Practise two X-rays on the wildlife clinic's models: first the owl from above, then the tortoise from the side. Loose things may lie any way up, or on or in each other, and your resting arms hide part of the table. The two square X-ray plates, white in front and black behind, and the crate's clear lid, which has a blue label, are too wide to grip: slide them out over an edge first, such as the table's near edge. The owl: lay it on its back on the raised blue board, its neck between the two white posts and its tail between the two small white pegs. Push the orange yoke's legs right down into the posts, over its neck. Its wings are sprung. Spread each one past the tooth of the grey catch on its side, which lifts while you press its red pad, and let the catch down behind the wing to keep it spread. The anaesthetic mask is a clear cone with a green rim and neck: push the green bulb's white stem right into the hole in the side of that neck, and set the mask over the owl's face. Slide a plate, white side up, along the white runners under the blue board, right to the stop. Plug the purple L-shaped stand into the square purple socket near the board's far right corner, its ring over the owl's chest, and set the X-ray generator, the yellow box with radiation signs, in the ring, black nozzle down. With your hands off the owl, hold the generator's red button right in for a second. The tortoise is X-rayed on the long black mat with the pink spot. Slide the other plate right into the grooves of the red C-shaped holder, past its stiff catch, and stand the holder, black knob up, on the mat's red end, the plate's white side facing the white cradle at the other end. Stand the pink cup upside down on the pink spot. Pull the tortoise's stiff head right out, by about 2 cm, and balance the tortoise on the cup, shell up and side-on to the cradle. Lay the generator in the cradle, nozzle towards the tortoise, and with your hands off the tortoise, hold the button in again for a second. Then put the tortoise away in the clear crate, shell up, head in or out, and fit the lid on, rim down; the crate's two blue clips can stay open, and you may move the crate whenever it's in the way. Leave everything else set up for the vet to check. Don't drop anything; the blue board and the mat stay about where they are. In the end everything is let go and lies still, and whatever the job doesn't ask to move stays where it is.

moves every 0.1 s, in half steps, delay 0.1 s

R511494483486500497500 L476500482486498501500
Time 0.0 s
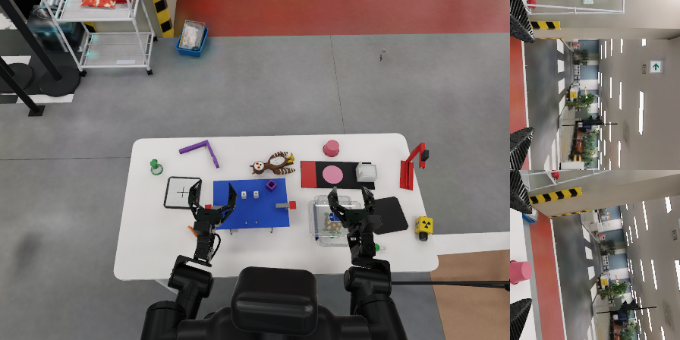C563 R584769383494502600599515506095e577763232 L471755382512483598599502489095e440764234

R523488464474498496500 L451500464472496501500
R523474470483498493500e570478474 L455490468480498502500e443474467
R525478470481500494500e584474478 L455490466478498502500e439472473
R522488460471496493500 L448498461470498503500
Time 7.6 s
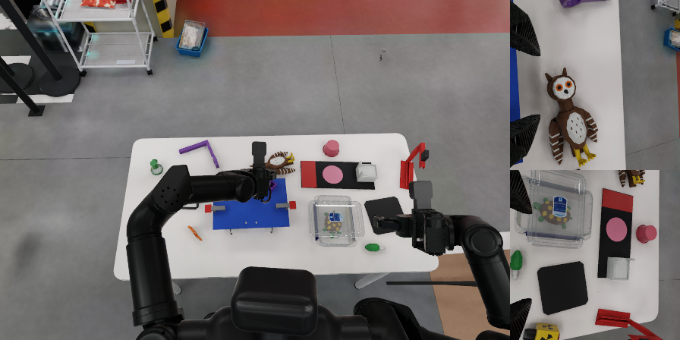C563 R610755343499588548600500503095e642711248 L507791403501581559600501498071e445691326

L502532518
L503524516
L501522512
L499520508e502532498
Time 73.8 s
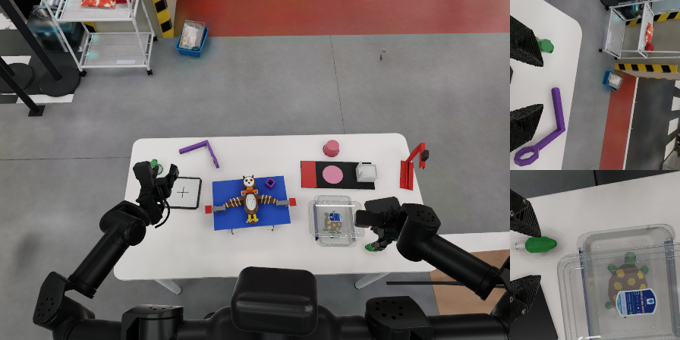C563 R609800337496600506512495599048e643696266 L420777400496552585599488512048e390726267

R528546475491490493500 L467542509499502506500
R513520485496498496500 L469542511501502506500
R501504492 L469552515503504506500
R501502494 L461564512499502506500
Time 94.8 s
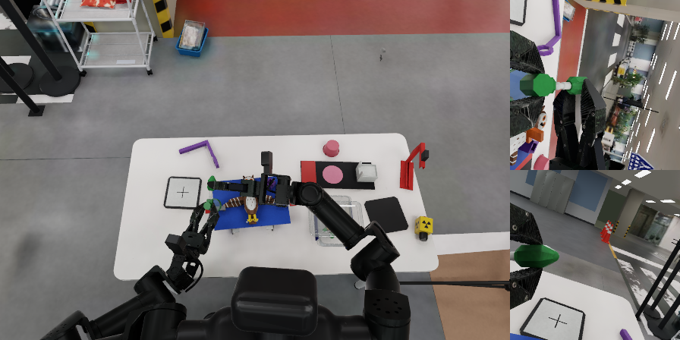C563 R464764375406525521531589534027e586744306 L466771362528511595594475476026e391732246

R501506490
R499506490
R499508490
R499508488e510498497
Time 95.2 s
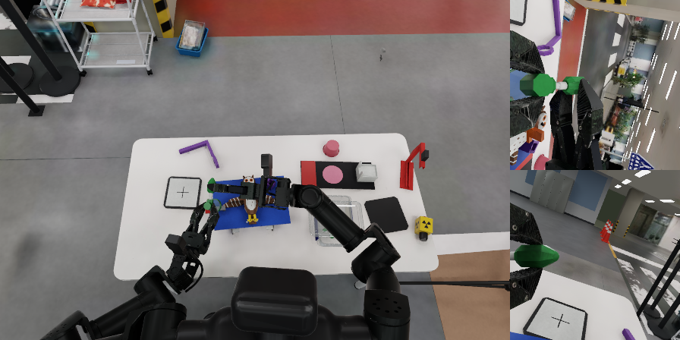C563 R463765373406525521532589534027e587745304 L466771361528511595594475476026e391732246

R499508486e510498497
R499506486
R499502490
R499504488
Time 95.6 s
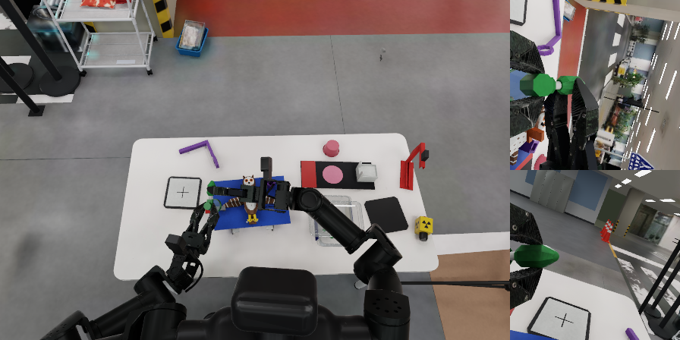C563 R463767371406526521532588534027e588745304 L466771361528511595594475476026e391732246

R499504488
R499504488
R497506486
R497506484
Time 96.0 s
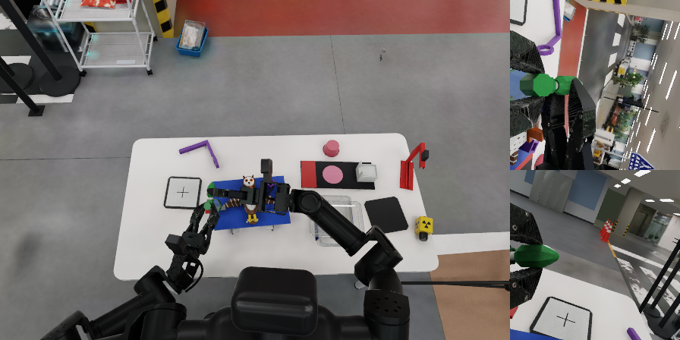C563 R463767370406525522532588534027e589746303 L466771361528511595594474476026e391732246

R497504488
R500500496
hold
hold
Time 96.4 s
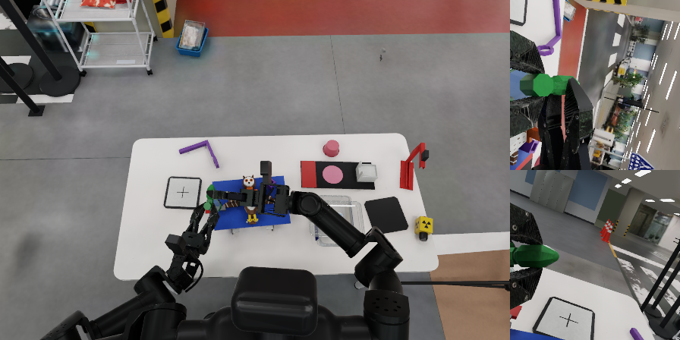C563 R463768368406526522532588534027e589746302 L466771361528511595594474476026e391732246

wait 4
R500500500500498500516
R500498502500498500516
R500498502500500500514
R501498508500502500507
R530492501
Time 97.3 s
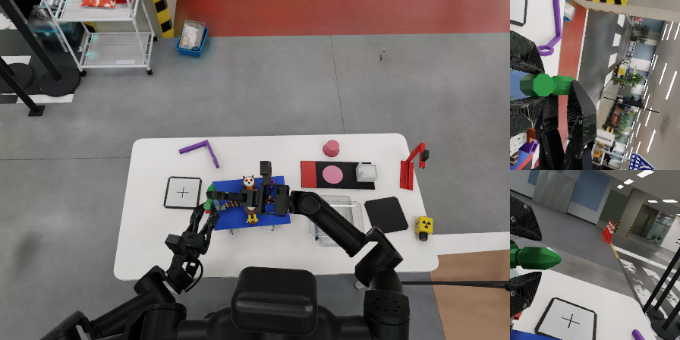C563 R463768368405526520531588534040e590746302 L466771361528511595594475476026e391732246

R558484497
R560488501
R561494509508496497500
R569496512514488495500
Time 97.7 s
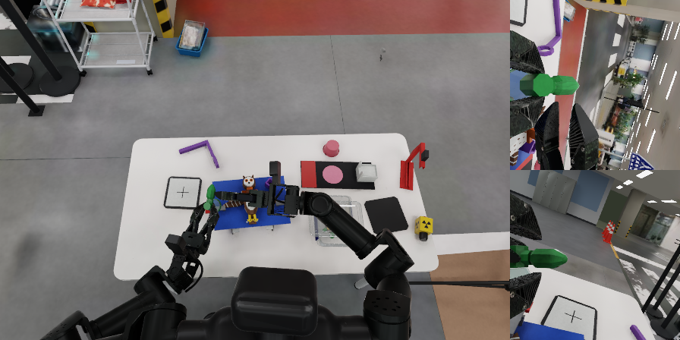C563 R471765365405525519531588535042e596745300 L466771361528511595594475476026e391732246

R573496526513492493500
R573496530515490491460
R573500528517486490460
R569500532517488492467
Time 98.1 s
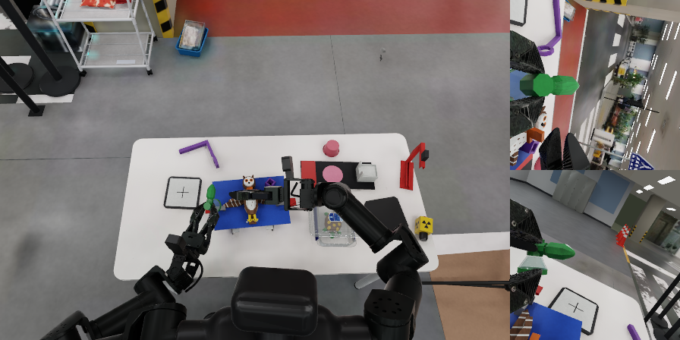C563 R484765367405528512530583547023e603738302 L466771361528511595594475476026e391732246

R565504528515488493487 L520484516495502507490
R564508524515488491500 L539470533489502513490
R567508528515488491500 L552444543491504513490
R544504520510492495500 L537456531497504506490
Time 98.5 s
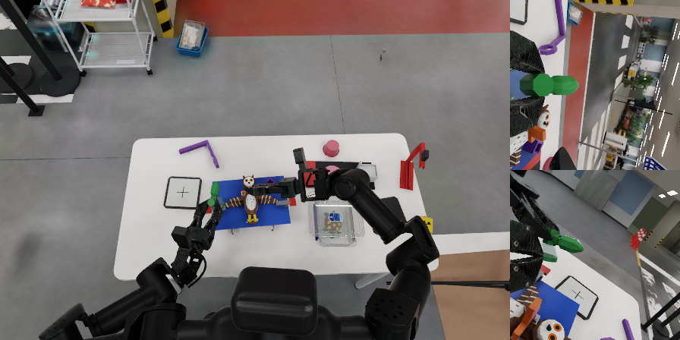C563 R497766370405532505528576559000e608732305 L470770365527520594595479477026e391731250

R544512520510492495500 L537458533497504508490
R554522519513488493500 L546472538487504513490
R567526528517488490500e507486505 L556450547491506513490
R544514520512494495500e502494502 L537456535499504508490
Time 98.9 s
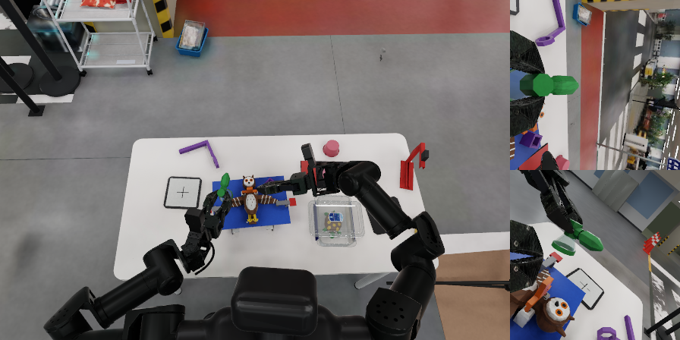C563 R506770372407536499526569567000e609727307 L478765371528530591596485476026e393734258

R538518519510494497500 L537478537495502509490
R548532518512490495500 L550502542487502513490
R558542523513490493500 L561494553489506515490
R538524517510494495500 L539490537495504509490
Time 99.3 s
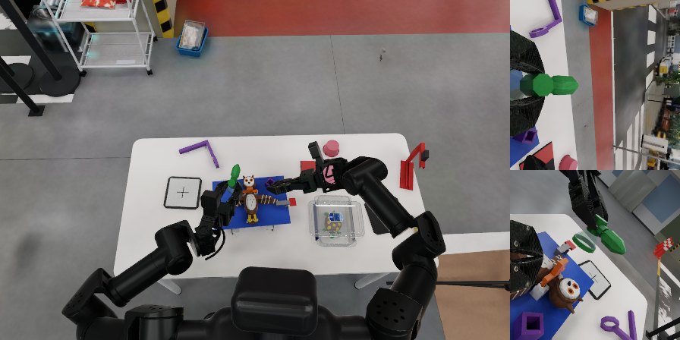C563 R515775375408539495522563575000e610726307 L487764379527539588596492474026e400740270

R537528515508494495500 L537500535493502509490
R546534518512488495500 L548520538487504513490
R550542520511490493500 L554516543489506513490
R532526515510494495500 L535508535493502511490
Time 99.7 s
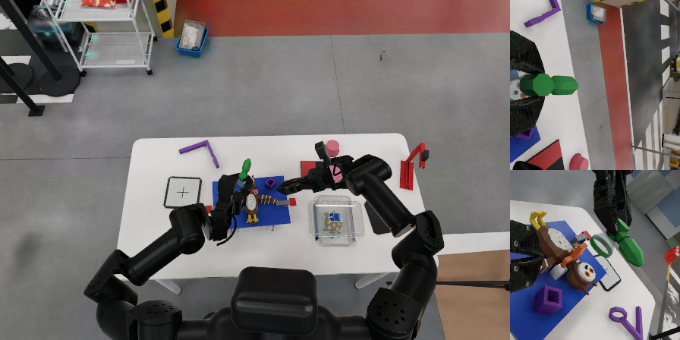C563 R524782377410543491519557580000e609726308 L495766386526548584596497472026e410743283

R527520512508494497500 L518502516496500504490
R527520512508494497500 L508498503
R525522514508494497500
R521516510506496497500
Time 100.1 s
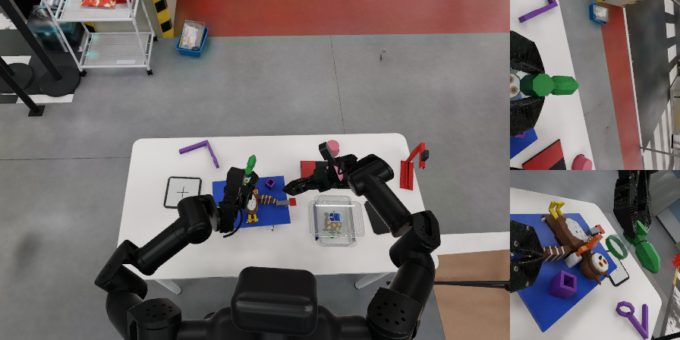C563 R530787378412545489516552584000e607726309 L498766389524550583596500472026e415743289

R515512509504498498500
R515508509504496500500
R513506509504496500500
R511508509504498498500
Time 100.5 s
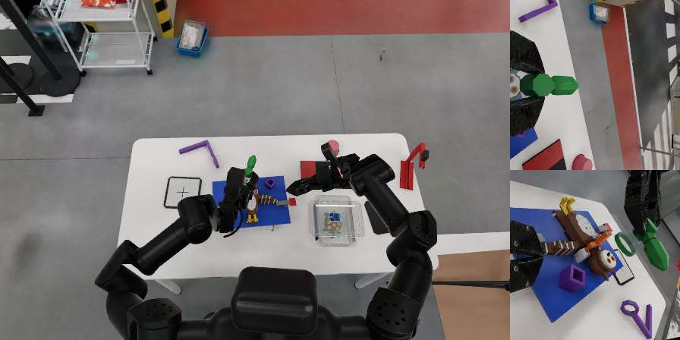C563 R533790379412547487514550586000e606726310 L499766389524550583596500472026e415743289

R511508507504498498500
R511506507
R507502507
R503498506
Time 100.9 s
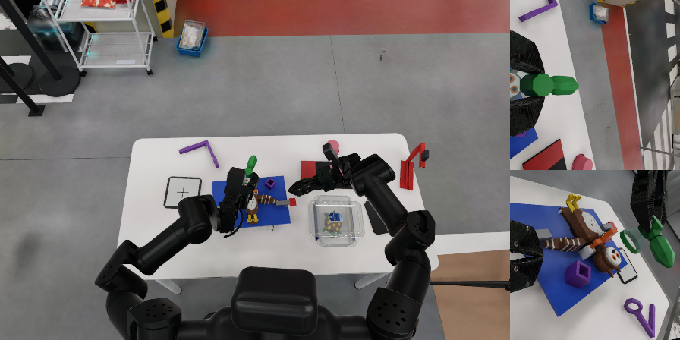C563 R535791380413548487513549586000e605726311 L499766389525550583596500472026e415743289

R500496504
R500498504
R500498504
R500498504
R500498504
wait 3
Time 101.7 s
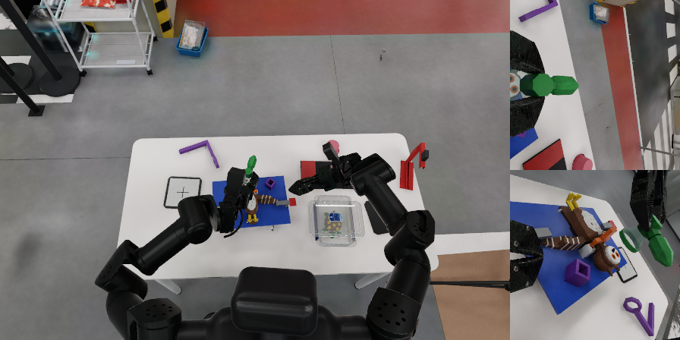C563 R535791380413548487513548587000e604726311 L499766389525550583596500472026e415744289

hold
L501516508498500502490
L501530514
L501524510
L500522504
L500522500
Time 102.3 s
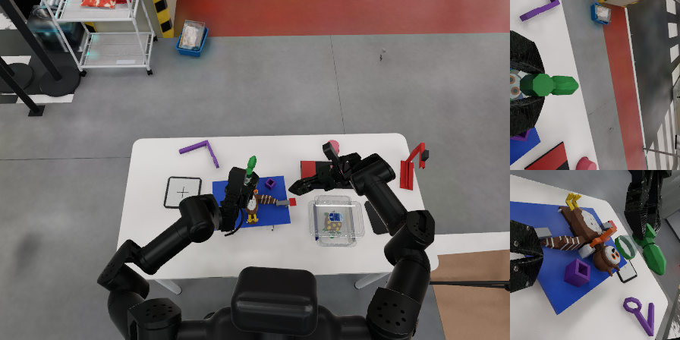C563 R535791380413548487513548587000e604726311 L499770391524551583596501472026e416744290

L500528498
L500522498
L498514498
L500510498
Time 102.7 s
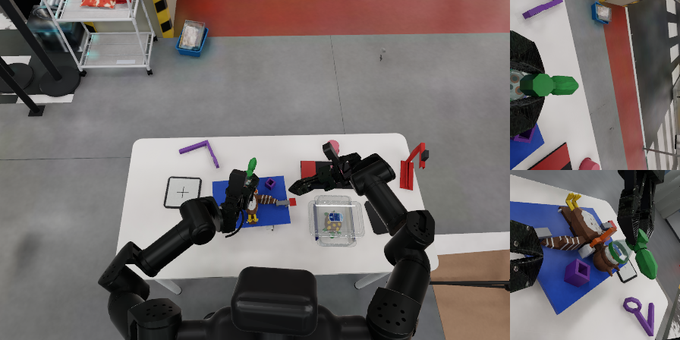C563 R535791380413548487513548587000e604726311 L499774391524551582596501472026e416745288

L498510500
L498512500
L498512500
L498512500
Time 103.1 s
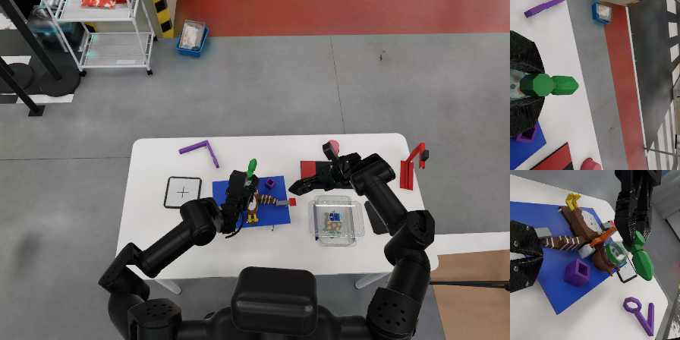C563 R535791380413548487513548587000e604726311 L499776391524551582596501472026e416745288

L500512498
L500510498
L498510498
L498508498
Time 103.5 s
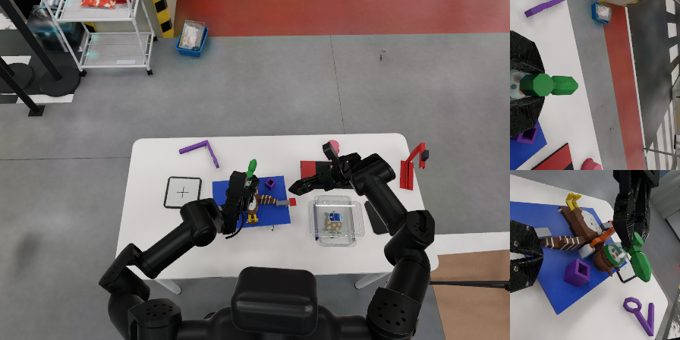C563 R535791380413548487513548587000e604726311 L499777391524551583596501472026e416746288

L498506498
hold
hold
R530496503499508492540 L500502500498498500514
R561492505496516482540 L500502500498498500514
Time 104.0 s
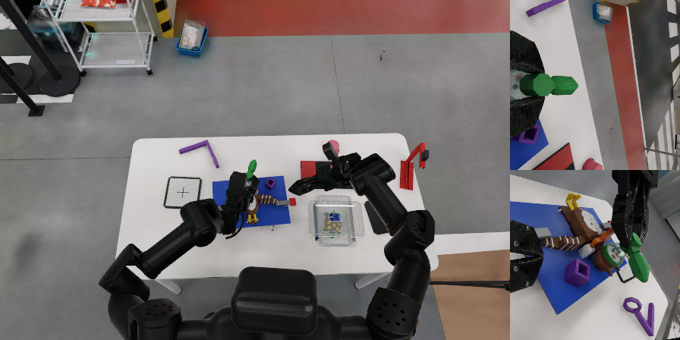C563 R536791380413549488515548586003e606725311 L499777391524551582596500472026e416746287

R567488504496516482540 L500502500500500500512
R563486504496516482540 L500498502500500500506
R567488504496518480540
R563486504497516484532
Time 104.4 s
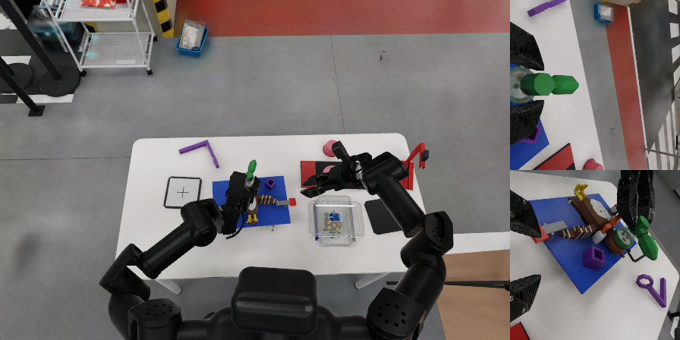C563 R546790381419558495529548583047e613722307 L499778391524552582596500472038e416746288

R563486504497518484519
R569488504494520480507
R563486504497516484500
R563488506497516484500 L495488484
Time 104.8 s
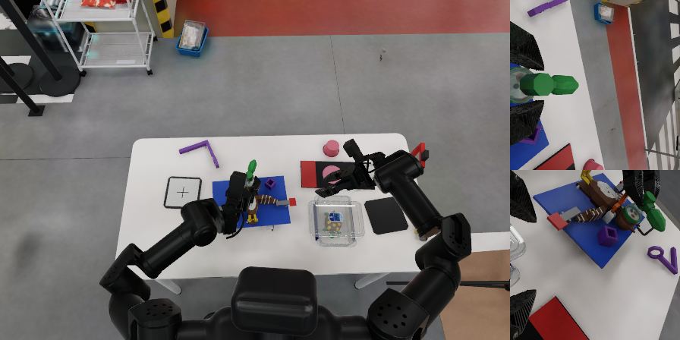C563 R559789382427568503546546576080e620716304 L499778391524552582596500472038e417746288

R571494504494520480500 L491474469
R561492505496516482500 L491474469
R559496505497516484500 L491476467
R569504504496518480500e509498491 L489474463
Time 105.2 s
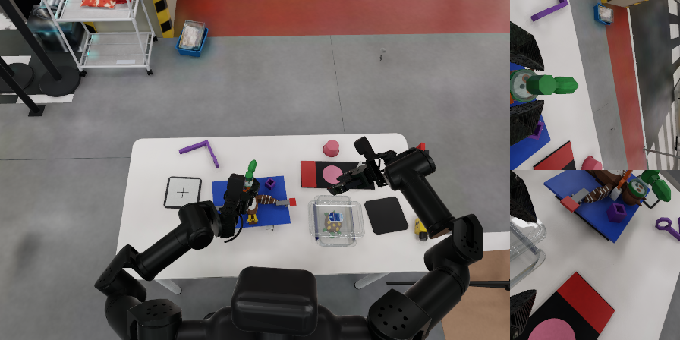C563 R573787383438578509561541568080e624712301 L498773386523552582596500473038e414745286

R562504502497516484500e507500491 L491476469
R555510503495516486500 L497488484
R564522500494520482500 L499500494
R562520502494518482500 L500504496
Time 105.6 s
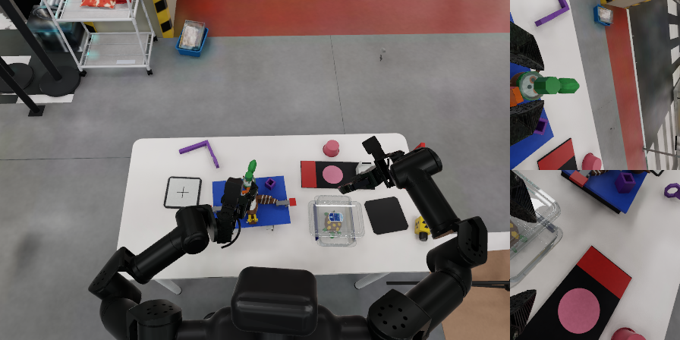C563 R586789384449585514574534558080e625712300 L496769382524552582596500472038e411744284

R558526501495516484500 L500504496
R563534504494518482500
R558538501494518482500
R558538501494516482500
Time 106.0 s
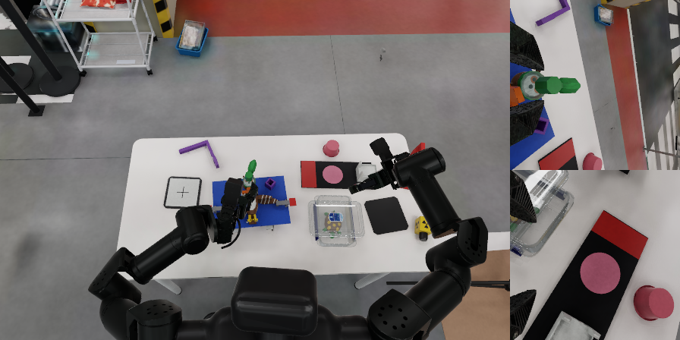C563 R598795385462591517584526547080e625712301 L496770381524552582596500472038e411744284

R560540501494516482500
R560542501494518482500
R558544501495518484500
R558544501493518485500
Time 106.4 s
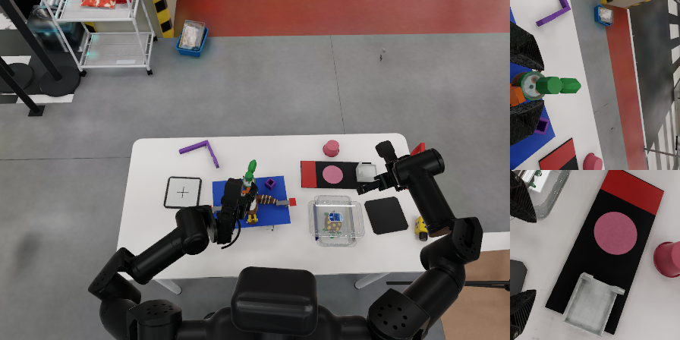C563 R610802386475595517591517538080e623713303 L496770381523552582596500472038e411744284

R554540499495516484500
R532524499497510490500
R528520497495508492500
R530520499495510490500
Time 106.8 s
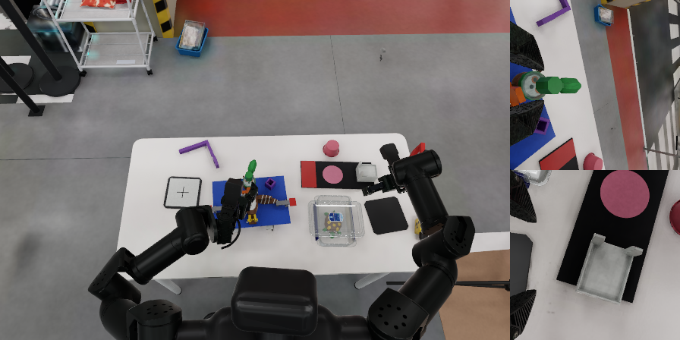C563 R621809386487598516596508527080e618715306 L496770381524552582596500472038e411744284

R524520502497508492500
R520516500497506494500
R518512500497506494500
R514510501500504496500
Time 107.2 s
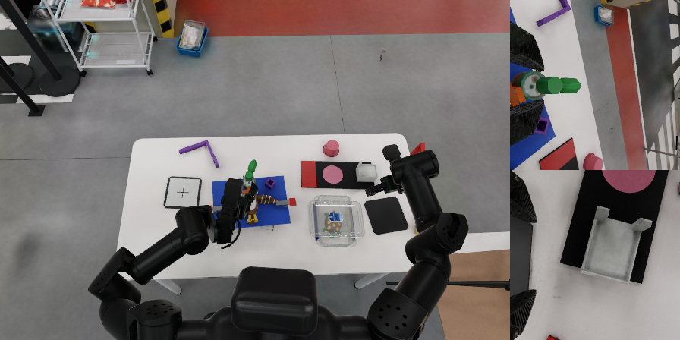C563 R626813387493599515598504521080e615716309 L496770381524552582596500472038e411744284

R512510501500504496500
R514510497
R512510499498504496500
R512508499
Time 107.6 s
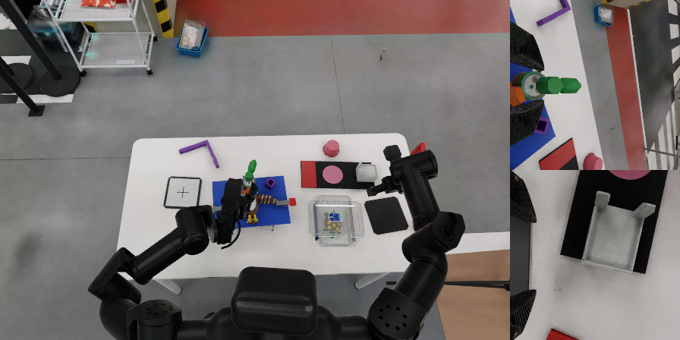C563 R629815387496599515598501519080e613717310 L496770381524552582596500472038e411744284

R502504500
hold
hold
hold
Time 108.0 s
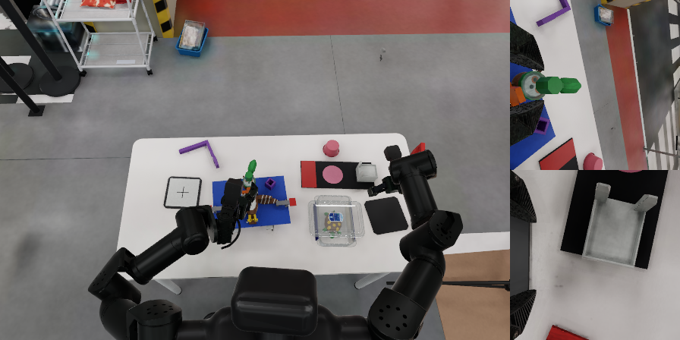C563 R629815387497599514598500518080e612717311 L496770381524552582596500472038e411744284

R502512496
R500524496
R499522494
R499520492498502500500
R499518494
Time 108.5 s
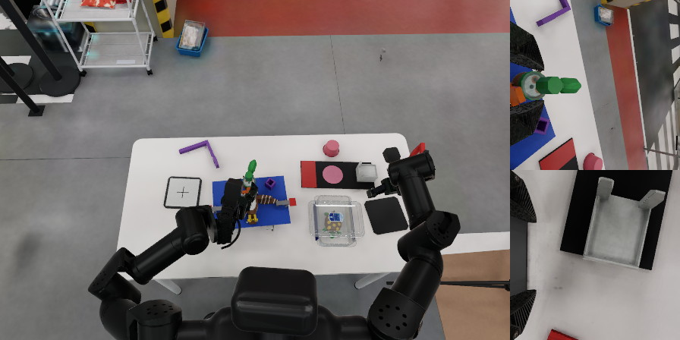C563 R629818387497599514598500518080e611718311 L496770381524552582596500472038e411744284

R499520494
R500512498
R500508498
R500508498
